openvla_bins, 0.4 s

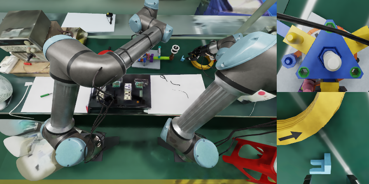R 415 -297 861, -54 2 84, -48 81 -33, 50. L 66 -344 821, -1 38 92, -38 -85 35, 26. Camera 753, 0 -38 -93

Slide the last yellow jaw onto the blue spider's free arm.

128 128 128 128 128 128 145 125 130 127 128 128 128 0
